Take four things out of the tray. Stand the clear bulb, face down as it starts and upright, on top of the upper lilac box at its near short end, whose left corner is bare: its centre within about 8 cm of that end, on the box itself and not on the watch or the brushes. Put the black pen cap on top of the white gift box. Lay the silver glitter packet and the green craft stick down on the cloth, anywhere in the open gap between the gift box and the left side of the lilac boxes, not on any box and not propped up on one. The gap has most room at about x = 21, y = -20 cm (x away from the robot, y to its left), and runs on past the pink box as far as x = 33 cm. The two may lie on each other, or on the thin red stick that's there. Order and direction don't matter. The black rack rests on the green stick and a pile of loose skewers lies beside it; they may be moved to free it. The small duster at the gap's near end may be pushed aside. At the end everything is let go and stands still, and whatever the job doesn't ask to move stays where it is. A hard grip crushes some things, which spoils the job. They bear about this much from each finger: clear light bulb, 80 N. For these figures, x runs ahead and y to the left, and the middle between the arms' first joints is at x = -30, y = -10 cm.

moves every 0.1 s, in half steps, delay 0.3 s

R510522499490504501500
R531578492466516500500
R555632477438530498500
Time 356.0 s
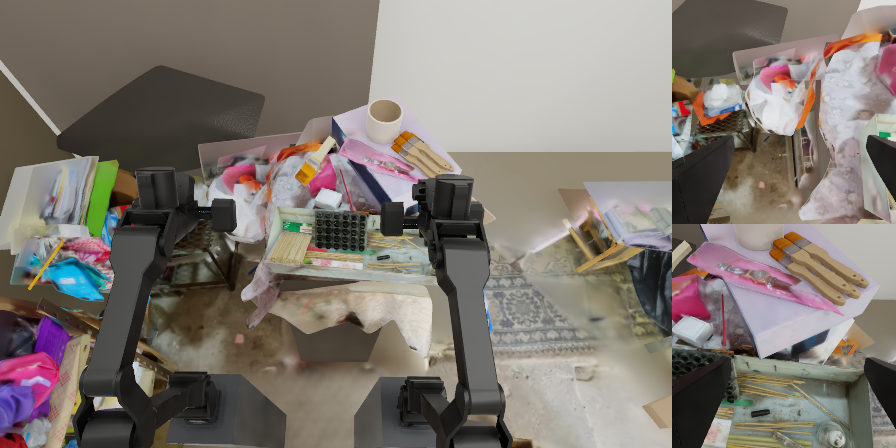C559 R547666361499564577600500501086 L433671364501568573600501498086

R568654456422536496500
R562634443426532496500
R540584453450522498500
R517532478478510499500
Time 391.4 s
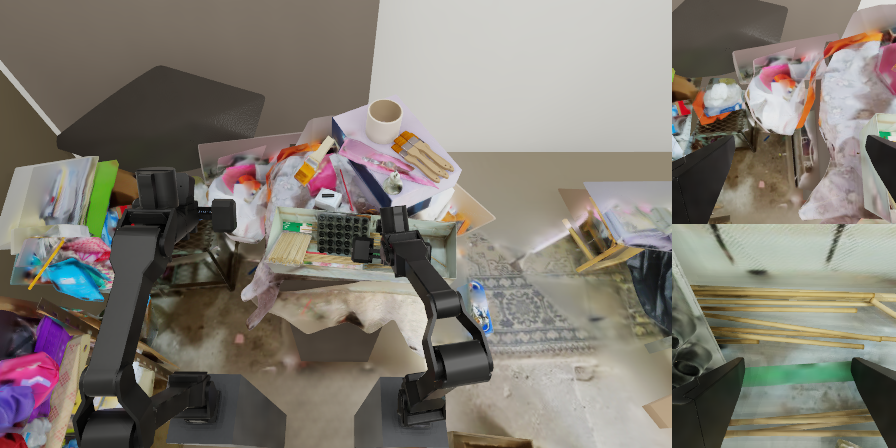C559 R536725364501588548600503493068 L433671364501568573600501498086

hold
R500504500
R500504498
R500504498
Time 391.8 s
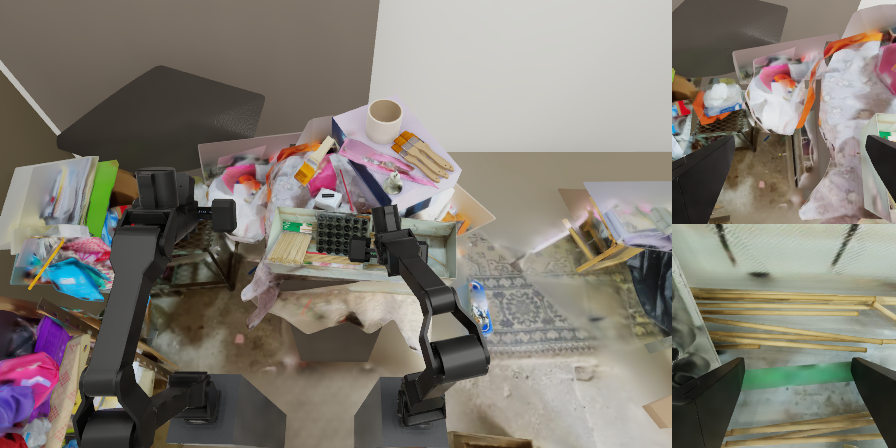C559 R536725365506588548600498491068 L433671364501568573600501498086

hold
R500504498
R500500500
hold
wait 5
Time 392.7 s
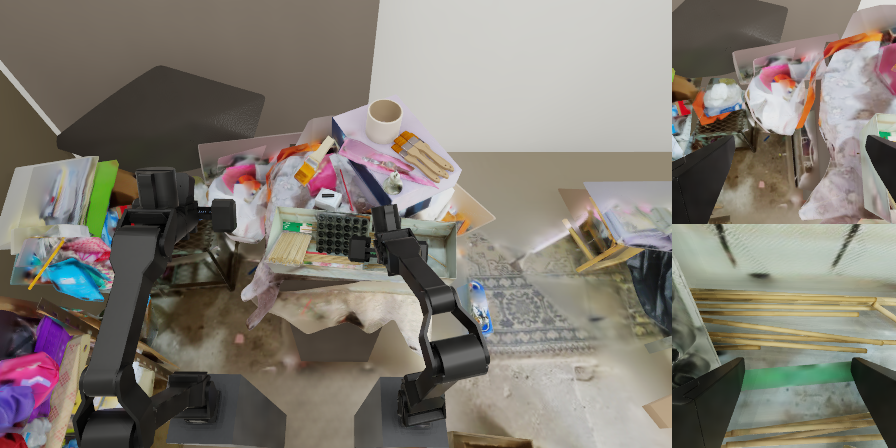C559 R536725365506588547600498491068 L433671364501568573600501498086

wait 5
R502500496498494500500
R507502493496488499500
R507502493494486501500
R507504491492488499500
R507506491490488499500
R507506493488488498500
R505504495492492499500
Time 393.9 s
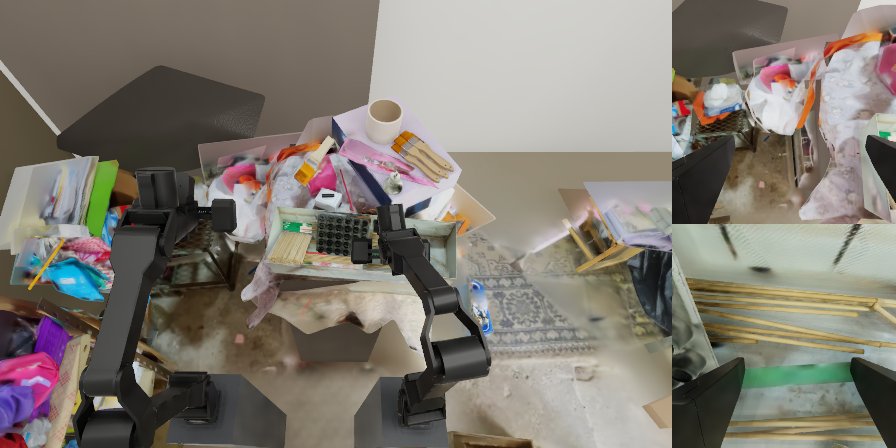C559 R537725364502589545600499498068 L433671364501568573600501498086

R505506495492494499500
R507506493490492499500
R509506491486490498500
R509506491486490498500
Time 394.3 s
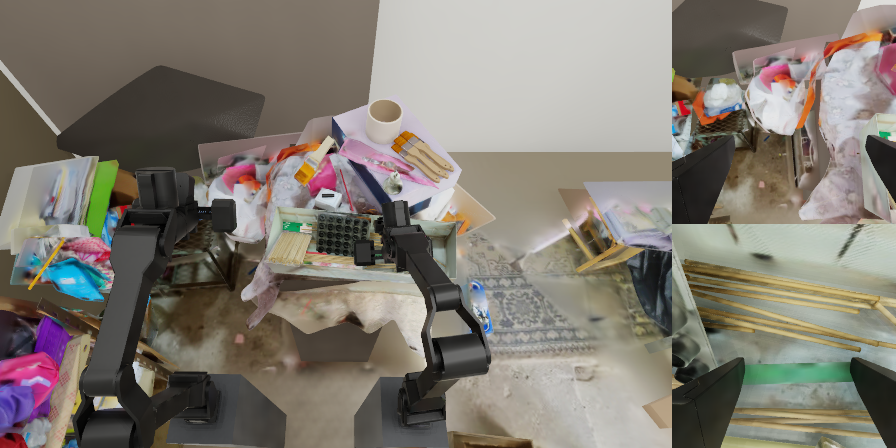C559 R538725364499591540600499505068 L433671364501568573600501498086

R507506491486490498500
R505506491486490496500
R507508489484492496500
R509508489486492496500
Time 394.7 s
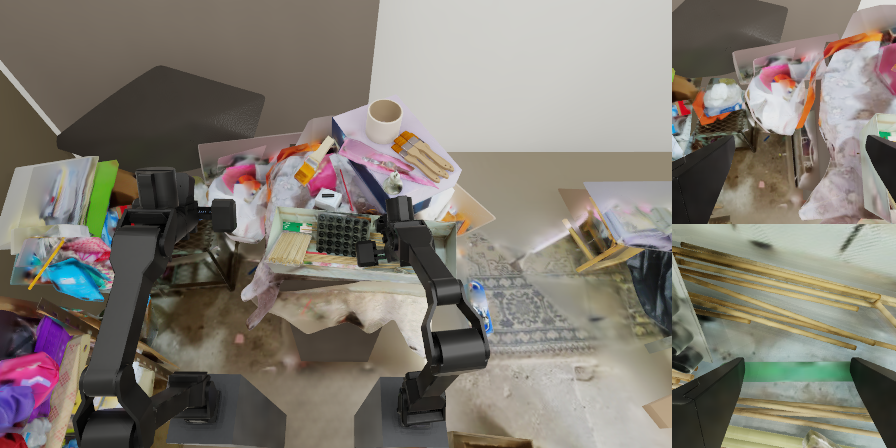C559 R539725363498594534599498512068 L433671364501568573600501498086

R509506491486492496500
R505508491484490498500
R503506494490494499500
R503506494
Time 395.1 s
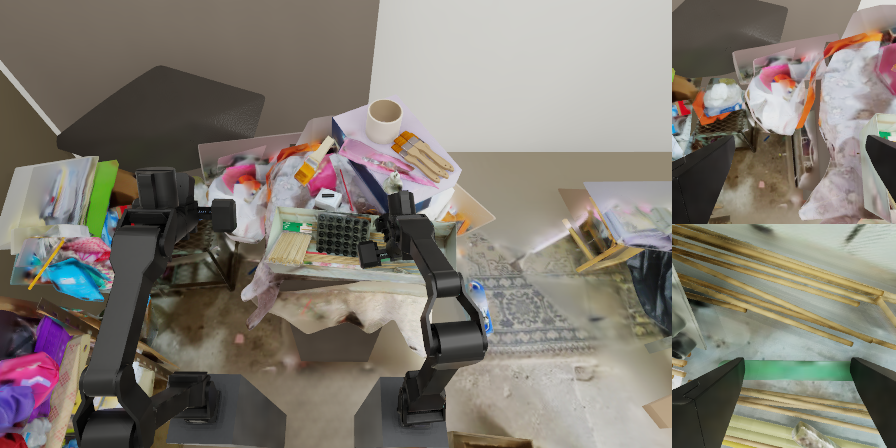C559 R540726361498597525598497519068 L433671364501568573600501498086

R503506494
R503506494
R500500500500500500500
R500500500
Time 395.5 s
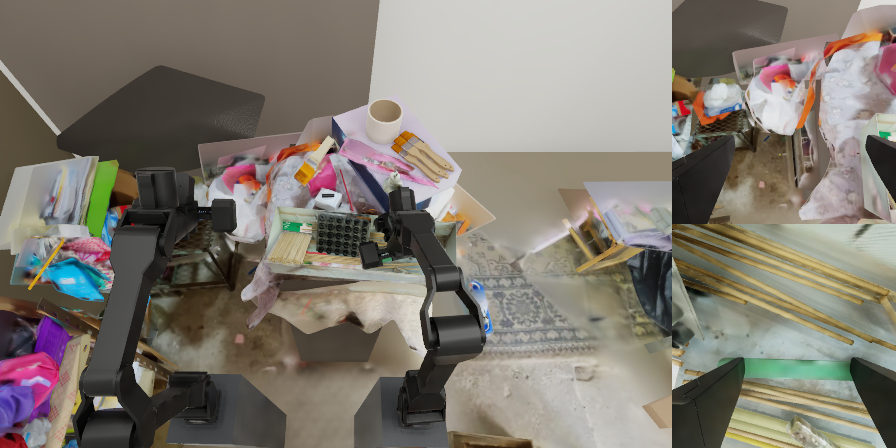C559 R540726361497598521597498523068 L433671364501568573600501498086

R502498500
hold
hold
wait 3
R500498500505502507500
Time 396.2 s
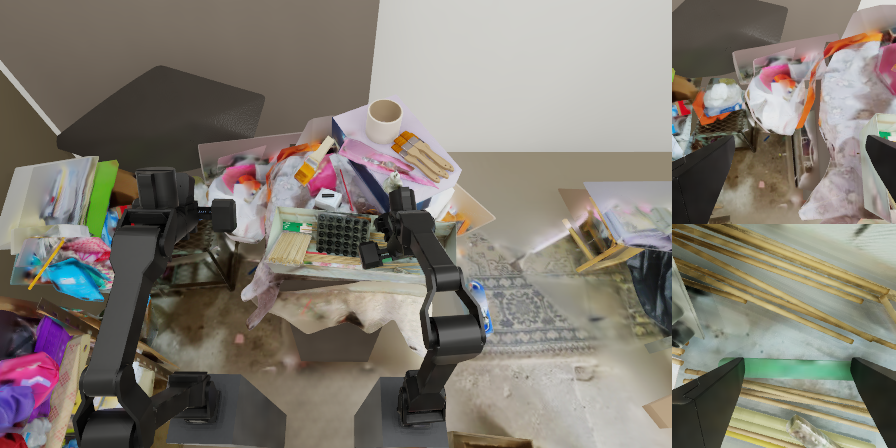C559 R540726361497598521597498523068 L433671364501568573600501498086

R498496500510504515500
R498500502516512514500
R497502506517520508500
R497504506512518498500
R500508502504510488500
R498506500499504490500
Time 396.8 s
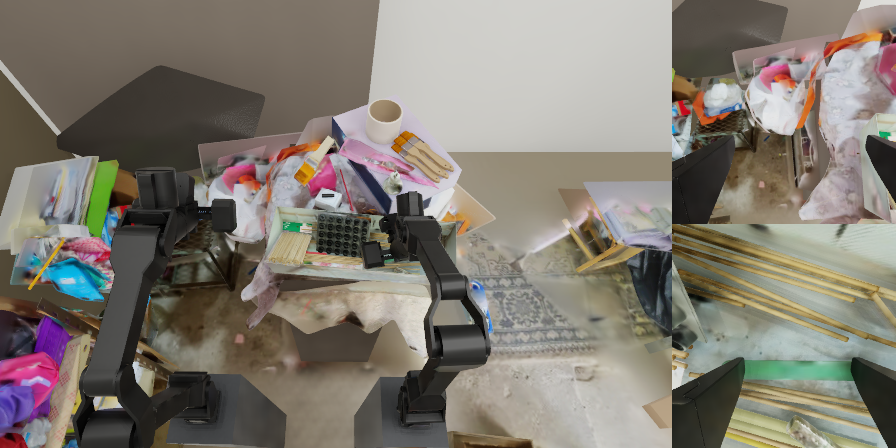C559 R541725361493595531599503515068 L433671364501568573600501498086

R498504498
hold
hold
hold
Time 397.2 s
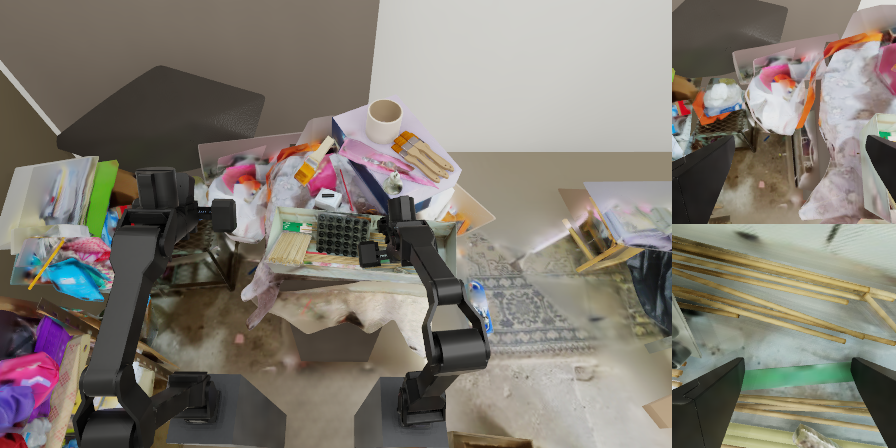C559 R541726362500594533599497510068 L433671364501568573600501498086

R500504498
hold
hold
R500500500
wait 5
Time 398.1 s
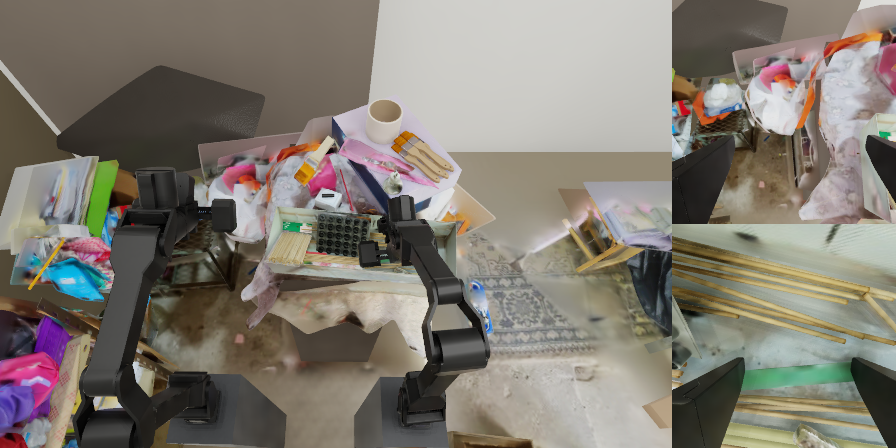C559 R541726362499594533599497510068 L433671364501568573600501498086

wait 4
R501500496496496499500
R503502494492492499500
R503504492488490498500
R503506492486490498500
R503504492486490498500
R505504491486490496500
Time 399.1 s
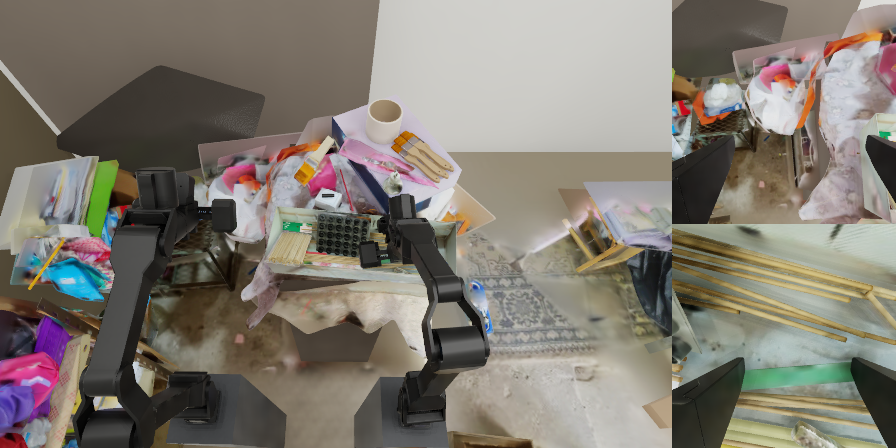C559 R541726361498596529599497514068 L433671364501568573600501498086

R503506492490494499500
R502504496
R502504498
R500504498
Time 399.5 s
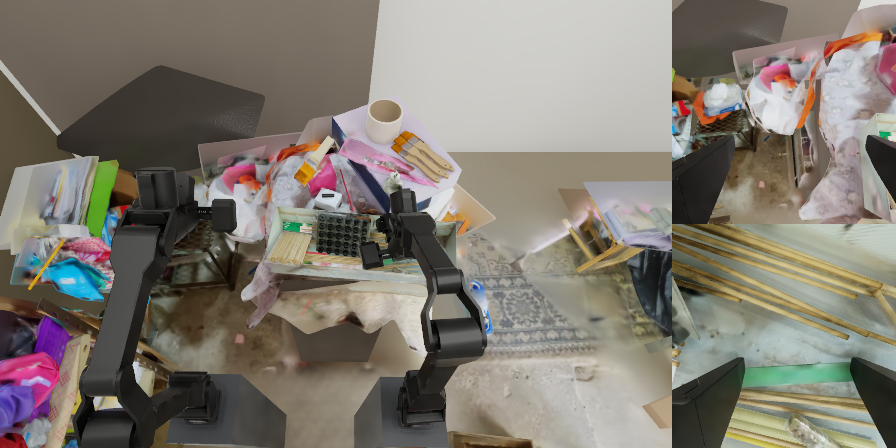C559 R541726360498598521598497521068 L433671364501568573600501498086

R498506498
R500500500
hold
hold
hold
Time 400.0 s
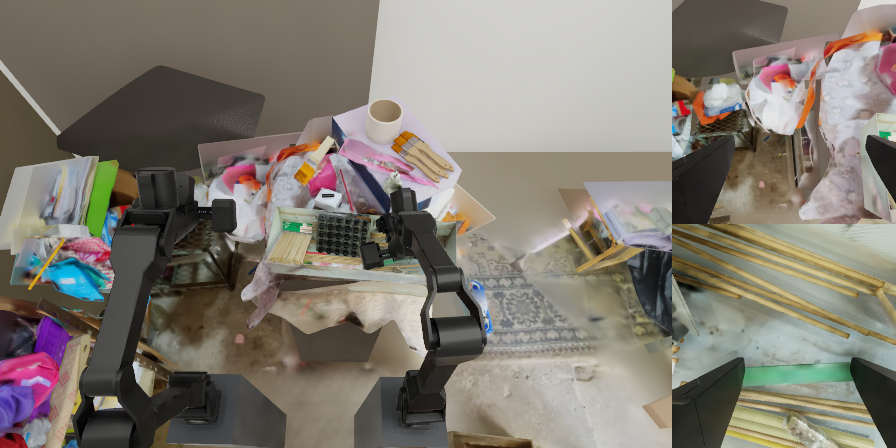C559 R541726360498598520598498521068 L433671364501568573600501498086

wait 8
R500494498
R500486500
R508486501510510503495
R515488506520520505495
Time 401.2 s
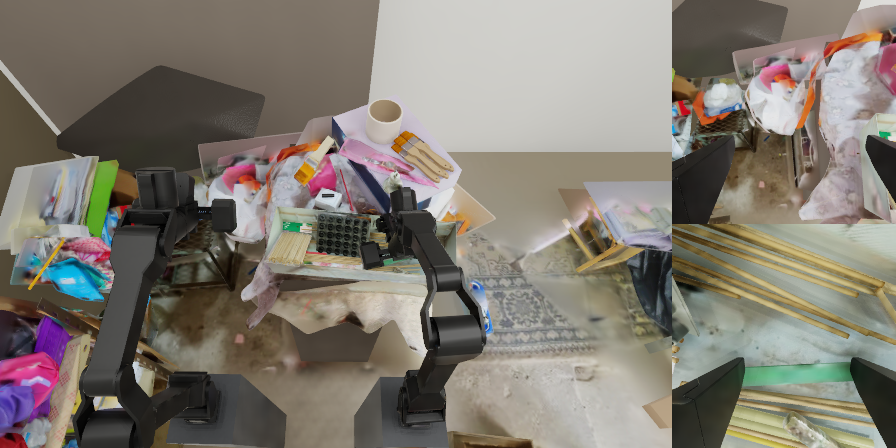C559 R541726360498598520598498521068 L433671364501568573600501498086

R516494504516518504492
R512494504510516503492
R514494504510518503492
R514496504508520503492
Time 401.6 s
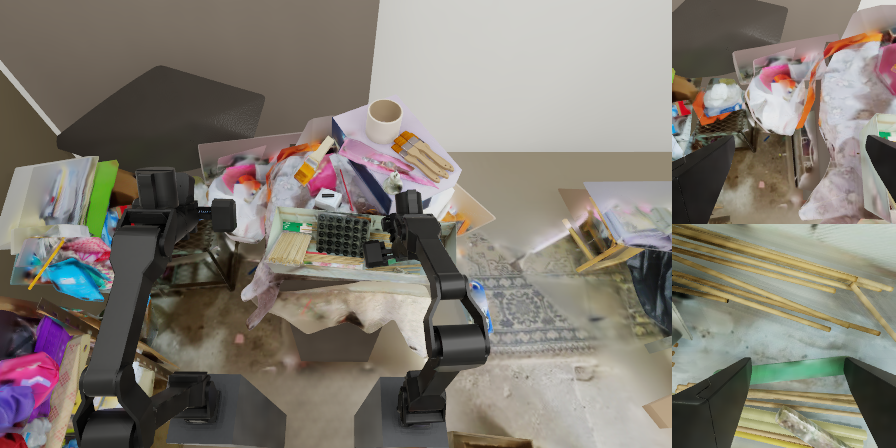C559 R544724360498596527599499511062 L433671364501568573600501498086

R512496504501522504492
R512496504496522503492
R513496506496522501496
R508498503498514500492
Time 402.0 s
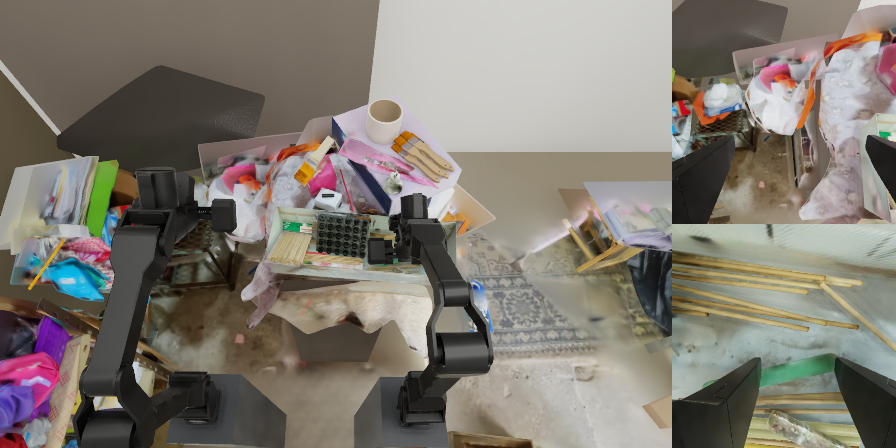C559 R546723361500595531600501498037 L433671364501568573600501498086

R506498503500512500496
R508498503500514502493
R510498503500518502500
R508498503500518500506
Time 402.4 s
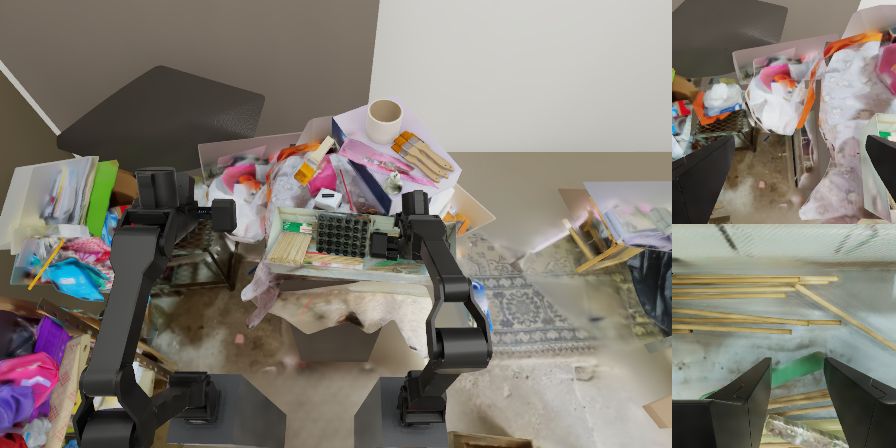C559 R548723361503596528599501487031 L433671364501568573600501498086

R507498505504516499500
R509498505508516499500
R510498501508518499500
R508496501508516499500
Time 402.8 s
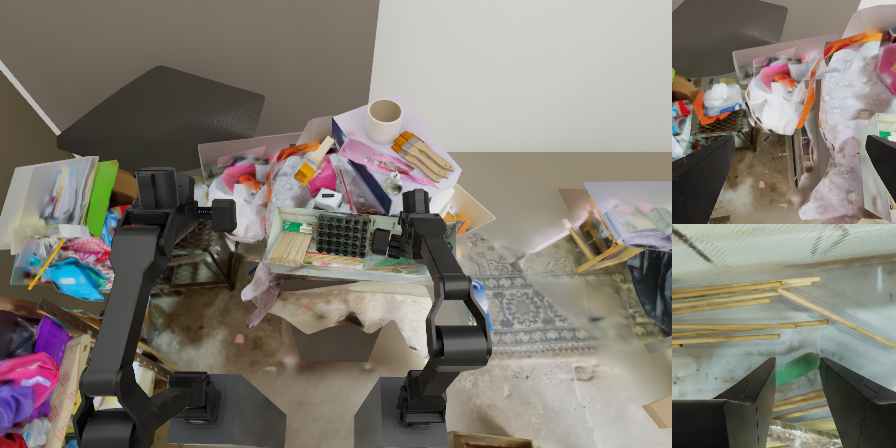C559 R550723361506596528597501475027 L433671364501568573600501498086

R508498503504520501500
R508498503500526502500
R506498503500518502500
R502498502491516505500
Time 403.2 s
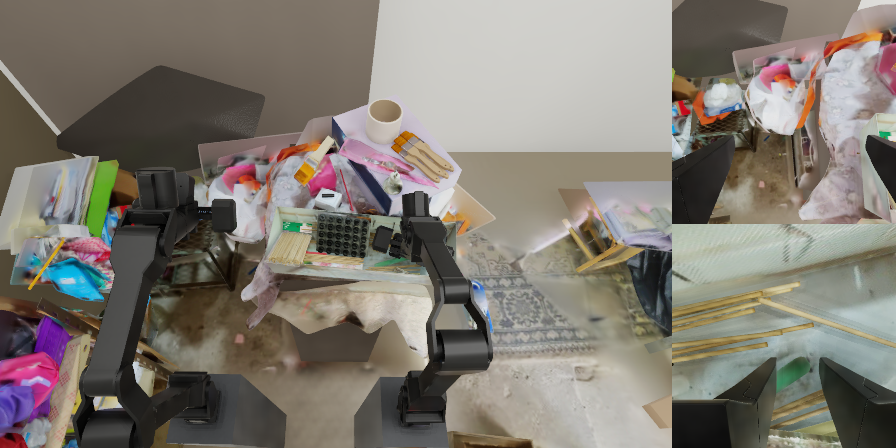C559 R551723362510595531593501464027 L433671364501568573600501498086

R502500502483520508500
R499498504487516506500
R498498502496506503500
hold
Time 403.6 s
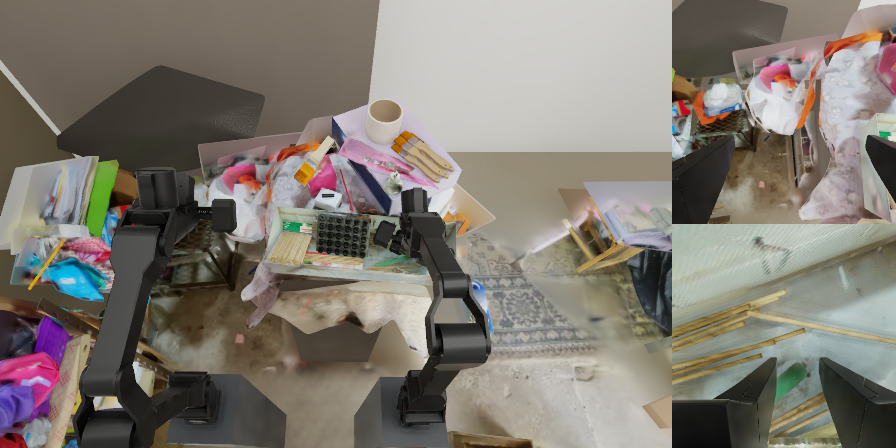C559 R552723362513596525588501453027 L433671364501568573600501498086

hold
hold
hold
R500502500
